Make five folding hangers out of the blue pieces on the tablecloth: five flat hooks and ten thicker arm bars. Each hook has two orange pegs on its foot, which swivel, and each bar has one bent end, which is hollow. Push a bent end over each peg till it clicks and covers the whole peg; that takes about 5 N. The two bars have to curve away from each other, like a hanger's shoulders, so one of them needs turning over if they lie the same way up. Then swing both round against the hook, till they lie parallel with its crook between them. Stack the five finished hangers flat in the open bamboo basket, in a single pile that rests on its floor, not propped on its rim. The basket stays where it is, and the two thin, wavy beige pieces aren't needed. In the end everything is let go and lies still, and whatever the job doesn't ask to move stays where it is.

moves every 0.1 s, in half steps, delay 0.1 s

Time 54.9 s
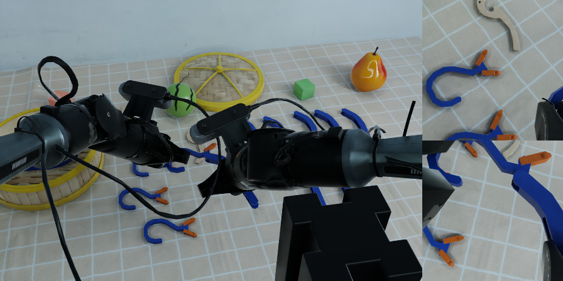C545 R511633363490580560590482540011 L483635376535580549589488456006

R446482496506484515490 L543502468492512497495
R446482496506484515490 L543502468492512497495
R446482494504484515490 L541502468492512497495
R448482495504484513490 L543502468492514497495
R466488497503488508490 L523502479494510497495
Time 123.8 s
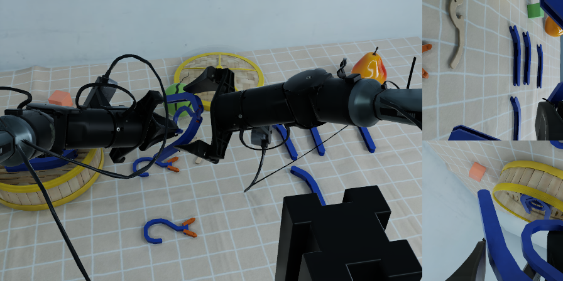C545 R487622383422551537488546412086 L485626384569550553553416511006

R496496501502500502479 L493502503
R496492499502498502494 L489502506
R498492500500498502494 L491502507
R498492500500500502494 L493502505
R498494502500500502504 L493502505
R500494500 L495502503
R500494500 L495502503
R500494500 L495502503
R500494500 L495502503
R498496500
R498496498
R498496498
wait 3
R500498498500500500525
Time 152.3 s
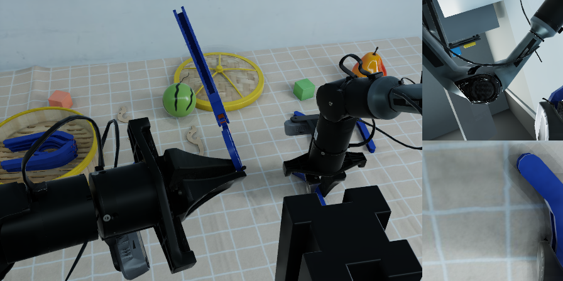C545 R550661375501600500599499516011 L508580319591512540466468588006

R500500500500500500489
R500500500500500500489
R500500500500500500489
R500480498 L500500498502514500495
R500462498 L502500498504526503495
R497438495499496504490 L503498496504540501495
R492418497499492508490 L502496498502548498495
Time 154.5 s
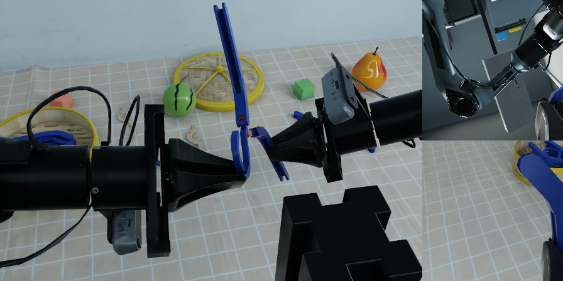C545 R519607353409540509509498600012 L508579318598512513491467594006

R481464467508490511490
R487476476503492507490
R492482483501494504490
R494486487501496504490
R496486487501496504490
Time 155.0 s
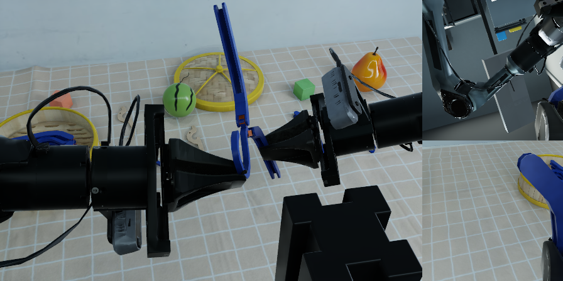C545 R517604350407536508507495600012 L508579318598512513491467594006

R495488489501496504490
R495488489
R495490491
R497492492
R499496496
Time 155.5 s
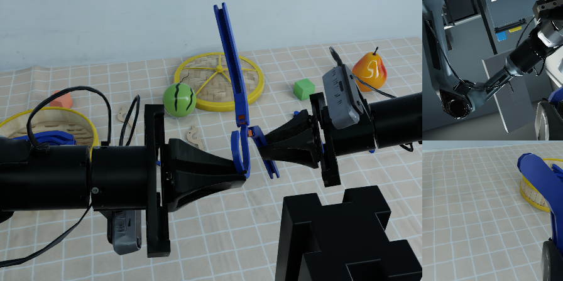C545 R516603349406535507506495600012 L508579318598512513491467594006

hold
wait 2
R500498498
R501496496502500500490
R501494496504500501490
R499494494506500499490
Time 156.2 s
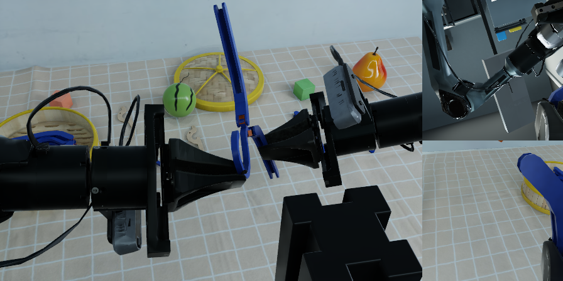C545 R516602348406534507505494600012 L508579318598512513491467594006

R501496496
hold
R501502504
R501504504
R501504504
R501504504
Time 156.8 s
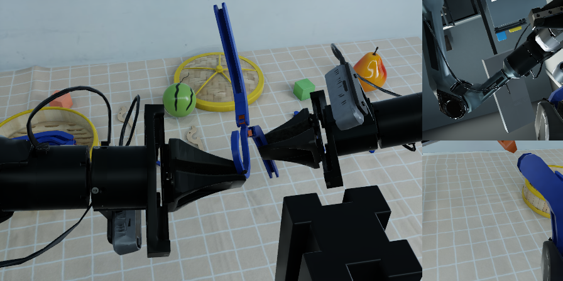C545 R516601347406533507505492600012 L508579318598512513491467594006

R502504502
hold
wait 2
R500500498
R498496498502498500490
R497494495
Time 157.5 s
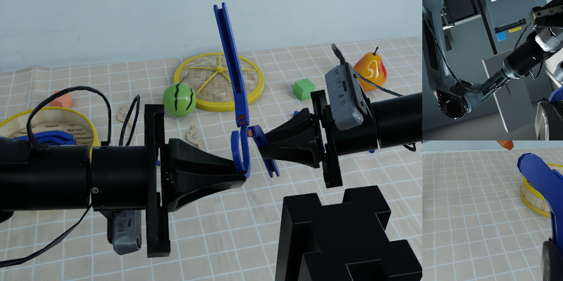C545 R516601347406534508505492600012 L508579318598512513491467594006

R497492495502498502490
R497490495
R497490495
R495490493
R495488493499498504490
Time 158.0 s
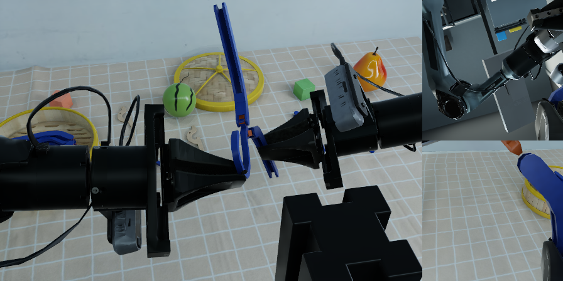C545 R515600346406534507504491599012 L508579318598512513491467594006

R495490495
R497490495
R497490495
R497490495
R497490495
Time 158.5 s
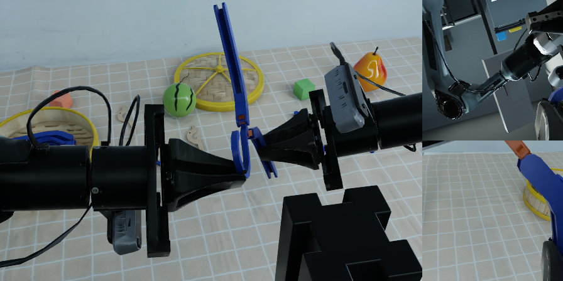C545 R515599345406533506503490599012 L508579318598512513491467594006

R495490495
R493488493497498504490
R493488491
R492484487499496504490
R490482484501496506490
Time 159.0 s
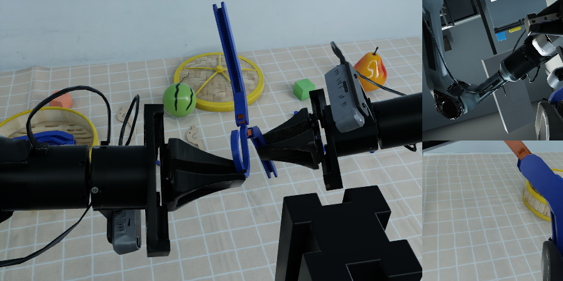C545 R515598345406533507503490599012 L508579318598512514491467594005

R492484483497498504490
R495486481496502501490
R492482475495500503490 L499508508498498502495
R490480470495496505490 L496516516495494503495
R487476464497492508490 L495526523493490505495
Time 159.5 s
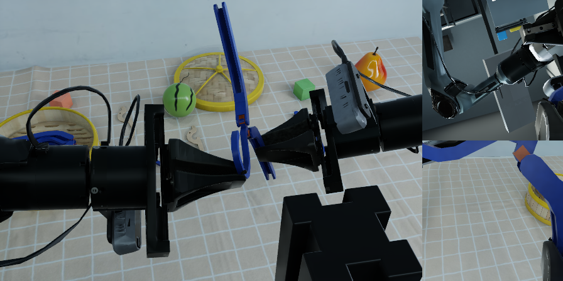C545 R514596342406532508505491599012 L508579317598512513491467594005

R484468455499488510490 L492532529493488509495
R483464449501484510490 L491536533491488509495
R483462449500482512490 L489538535491486509495
R484466453501482510490 L489534535493486509496
R486466454501482510490 L489534533493486509496
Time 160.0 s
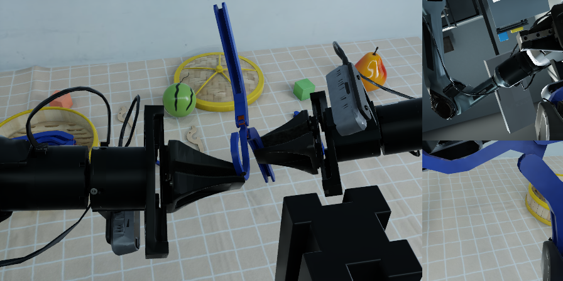C545 R513595341406532509506491599012 L508580317598512513492467594005

R486466454501482510490 L491534533491486509496
R486468454501482510490 L491534533491486509496
R492480473501488506490 L495518520495490505496
R497494492500494502490 L497502506498496500496
R502504502498498500490 L498494498500498498496
R504512513498504498490 L502486488503502496496
R504510513 L501490492
R505512511 L501490494
R503508508 L500492498
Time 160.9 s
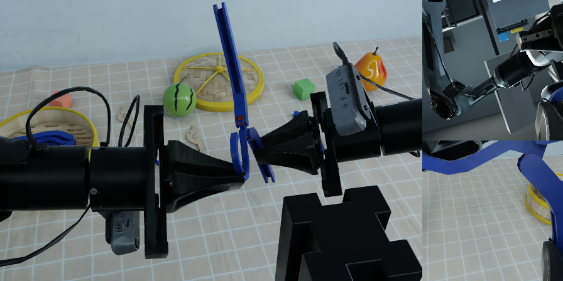C545 R513596341406532509507492599012 L508580317598513513492467594005

R501506504 L500494500
R500504502498500500490 L500496502
R498502500 L499498504498498498496
L499498504
hold
R502502502
R502502502
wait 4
R500502500500500500520
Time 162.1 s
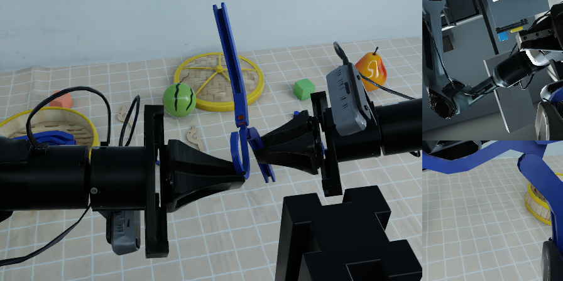C545 R513596341406532509507492599012 L508580317598512513492467594005

R498500498500500500521 L502500502
R498500498500500500515
R500500500
L500504502
L500504500
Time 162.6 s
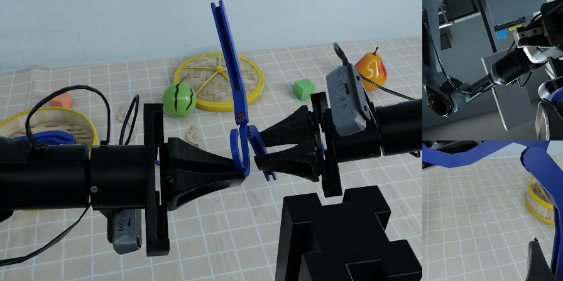C545 R514596341406533510507492599031 L508579318598511514490468594005

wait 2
R512494500 L500504500502500502496
R527490498 L498504498504500503496
R535512479500498488540 L497506495513500508496
R538538459501494476540 L495506493523502511496
R523554455500494472540 L492508489543502522496
R510556461502494474536 L488506484560504529496
R501536478500496484523 L482506485581506538496
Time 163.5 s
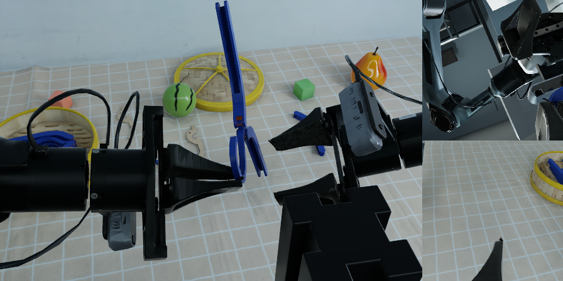C545 R519602335411545507503490599090 L507582317597519515496451587005

R501516492501498492509 L478508487596510546496
L473516492605516554496
L470522500609518558496
L465530515608522564496
L462536527605526568496
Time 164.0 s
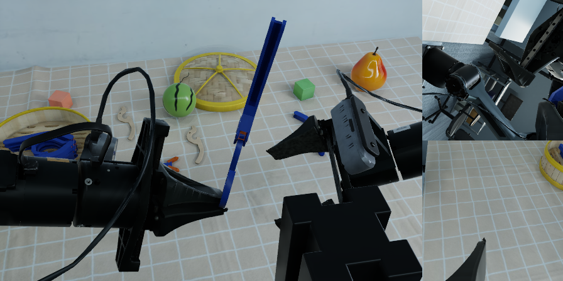C545 R519605334412547507502489599099 L502588316588542524532412536005

L457546544601530573496
L455552558598534577496
L455558574588538579496
L454564584579540582496
L458562583564538576496
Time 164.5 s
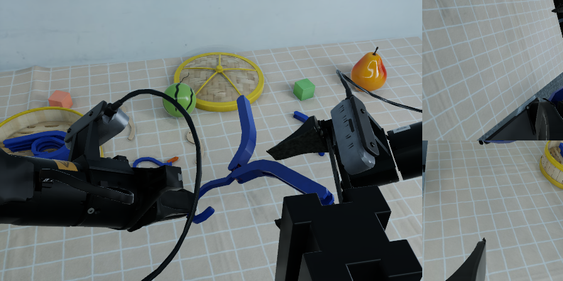C545 R519605334412548507502490599099 L493601326567565537575441470005

L463554577553536566496
L473534563538528548496
L481520548529522535496
R490500501 L489506533519512521496
R480502501 L493498521513504510496
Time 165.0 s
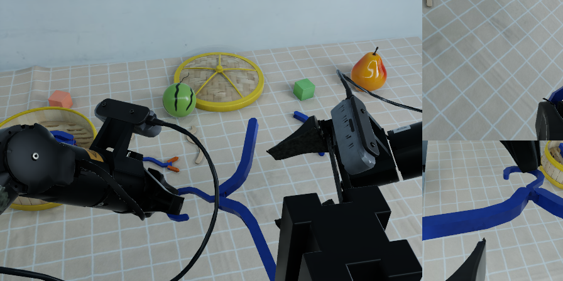C545 R519605334412548507502490599099 L487612337550577541579479443005

R459508504 L498492514508500503496
R440512508 L500488512
R426516512 L501490510
R417514514 L501488508
R413516514497504504500 L501488508
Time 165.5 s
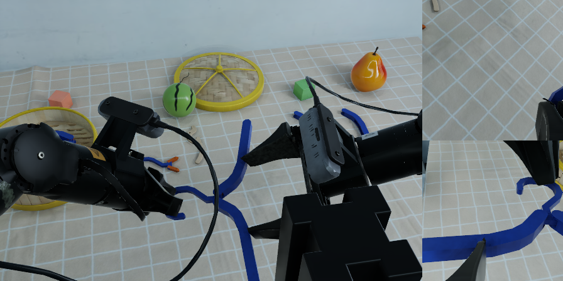C545 R508607333413548506500489599099 L487613338548577542579482442005

R411518512 L503488507
R422518511 L503488507
R432516510 L503490505
R452512507 L504492503
R469510506 L502496500
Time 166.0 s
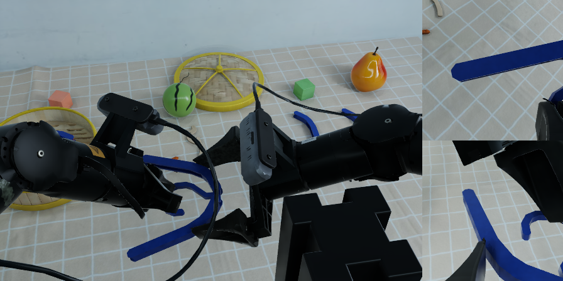C545 R494610335412548507502490599099 L487611339548576543580483442005

R483506504500502500467
R489504505502502500467
R493502505502502500479
R494502501500500500494 L496504499
R494502501500500500494 L496504499
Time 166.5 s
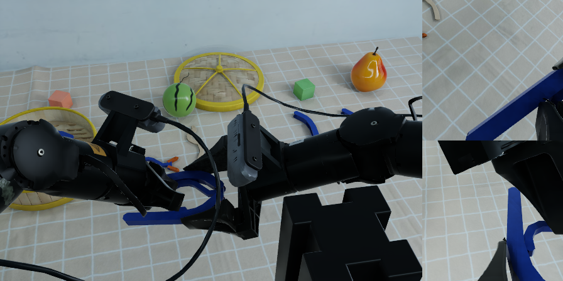C545 R492611335412548508503489599072 L488611339549576543579482442005

R494502501500500500494 L496504499
R496502501500498500504 L496504499
hold
hold
hold
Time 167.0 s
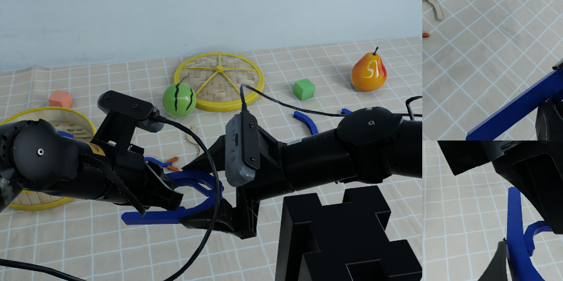C545 R491611336412548508503489599072 L487611339548576544580483442005

hold
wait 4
R500498498500500500525
R500498498500500500525
R500498498500500500516
hold
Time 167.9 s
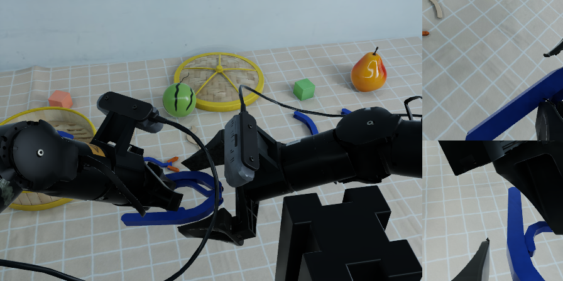C545 R491611335412548507502489599096 L487611339548576543580482443005

hold
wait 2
R522488499
R545478498
R580480507495512493500
R607492517488522484500
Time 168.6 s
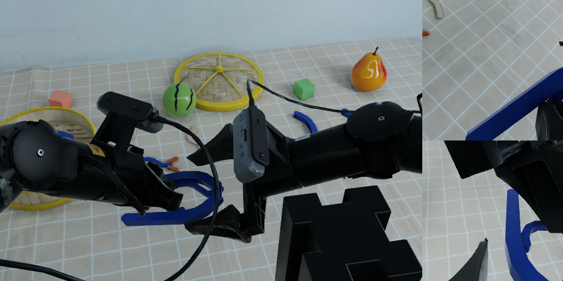C545 R496607336412547508503489599096 L487611339548576543580482443005

R627528545478548471500 L498500502
R638558568471570462500 L495502503
R645576586469588459500 L479508517497496504496
R650580596471598463500 L466514527497492506496
R629564585482588473500 L438524552492486511496
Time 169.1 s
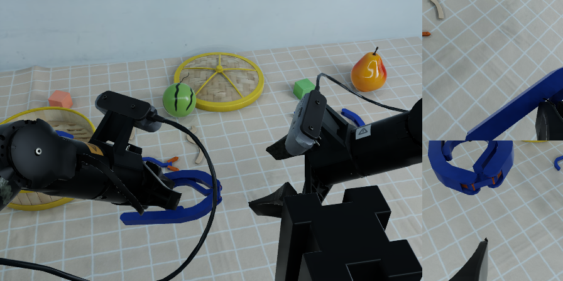C545 R524616348436570532545500589096 L485612340547576544581482444005

R607550572489574480500 L417530571490482513496
R566530544497544490500 L392538590488480514496
R537514525501524496500 L379544600486480516496
R514508512502510500500 L369546606486482514496
R507504507 L367546608486486512496
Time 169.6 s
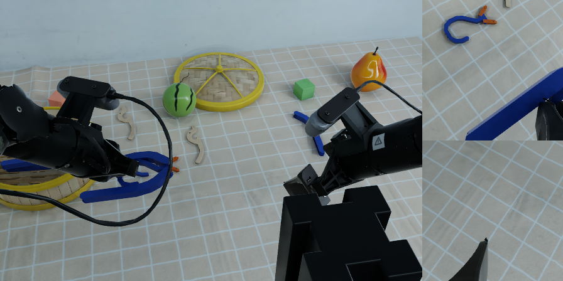C545 R537622356455578545571500571096 L463620358533584543590486459005

R505504505 L363546608490492513496
R505504505 L365546608492494511496
R505504505 L366546606494498511496
R503502505 L368546604499500510496
R502500502 L377542593501504510496
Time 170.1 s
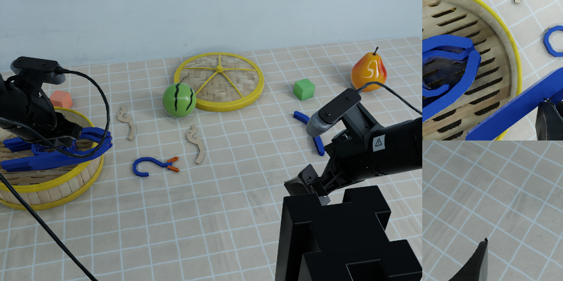C545 R538623356456577546572500570096 L435629382524588541593491465005

L389538583503506510496
L416528563503506508496
L435522545503506507496
L460514527501504504496
L474508512
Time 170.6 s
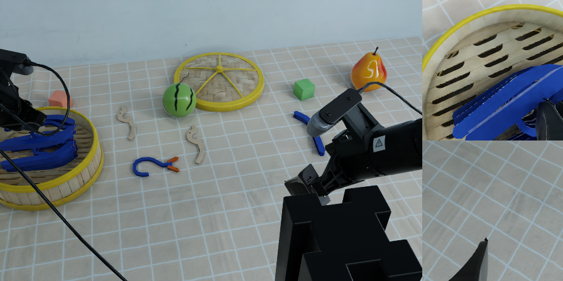C545 R538623357456577546572499570096 L419636395521588543593496462005

L487504504
L492502501
L494502499
L494502499
L492502499
L492502499
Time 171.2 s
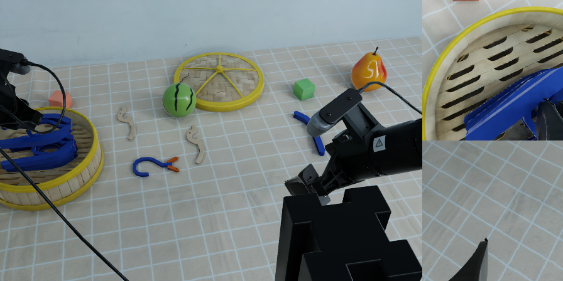C545 R538623357456577546572499570096 L418636396521588543592497462005

L494502497
L496502497
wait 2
L498510500
L498518500
L498534502
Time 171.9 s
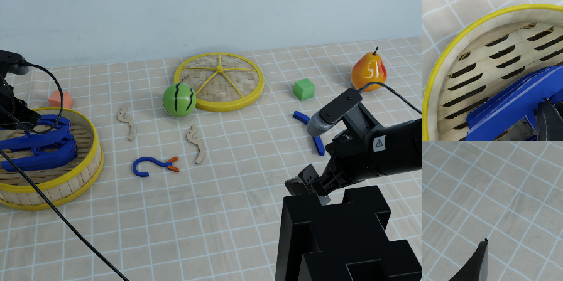C545 R538623357456577546572499570096 L417637396521588542592497461005

L500548502
L500544502
L500532502
L500516502
L500506502
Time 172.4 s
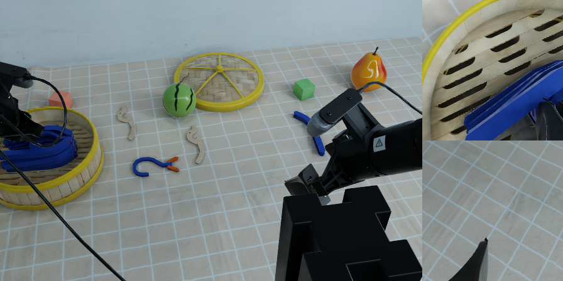C545 R538623357456577546572499570096 L417643396521588542592497461005

L500504502500498500514
L500504502500498500507
L502504502
L500504500
L502504500
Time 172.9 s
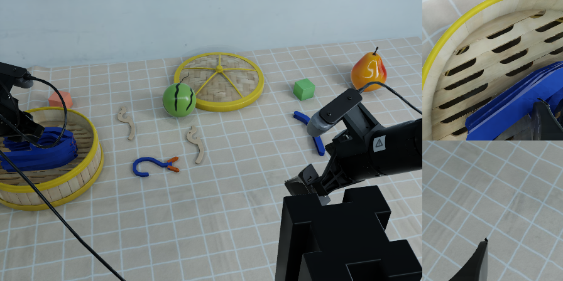C545 R538623357456577546572499570096 L417643396521588542592497461012

L502504498
hold
hold
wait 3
R503502507500502498460 L502484500
R506506513498504498460 L502468500
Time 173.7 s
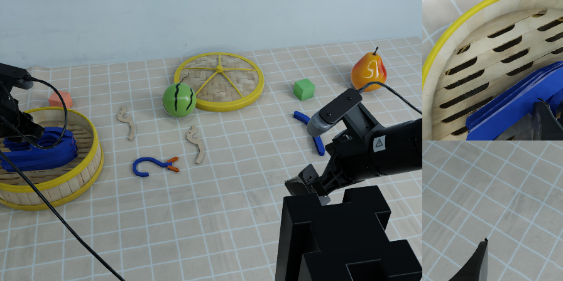C545 R538623357456577546572499569082 L417644396521588542592497461012

R516522545497520493460 L515446496496492497516
R525538576495534489471 L525428494494486497516
R540554617497550490484 L566426487487464494508
R548562642501558490495 L602432482479446491500
R552566657505558495500 L632460479473424492500
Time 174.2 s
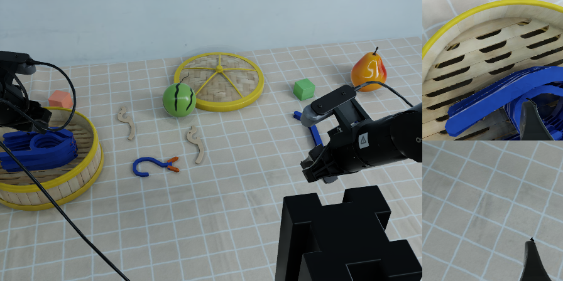C545 R544632372474581552586495550035 L426635395517591538597490479027

R554568661508556499500 L643486474469410491500
R552566657511552508500 L641526474470404500500
R549564651512548512500 L635556473473404506500
R537550621512536514500 L610574479480416511500
R529536595510524512500 L591582485486428514500
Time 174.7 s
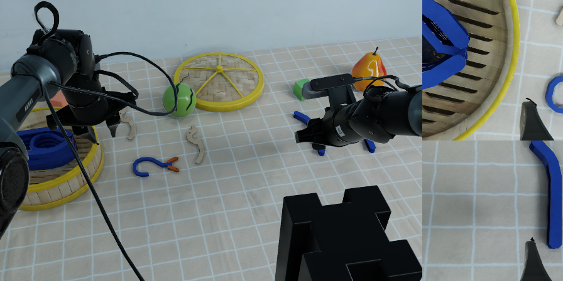C545 R555647402494578563599495515035 L457642389498597523591492542027

R516518557507512507500 L554554492494452513500
R508506531503506505500 L525526497498468512500
R504502517 L504502503501484508500
R503500510 L495492505503494505500
R503500508 L493490503
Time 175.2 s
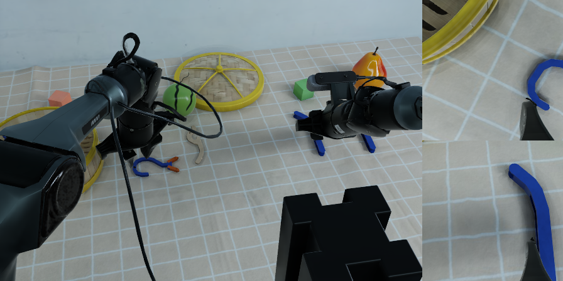C545 R557650408495576565599498510035 L465650388488598518579498561027

R503500507 L493490503
R503500507 L492492501
R501502506 L492492501
R501502504 L494492501
L496492501
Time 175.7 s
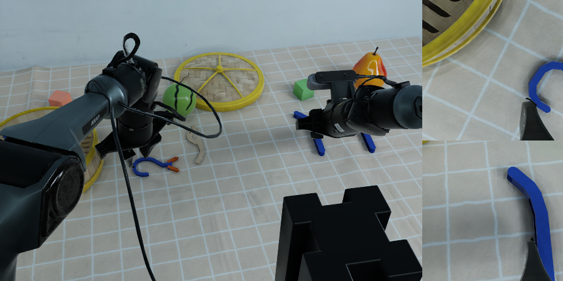C545 R557650409495576565600498510035 L464650388487597518579499561027

L498494502
L500494502
L500494502
L500494502
L500496502
hold
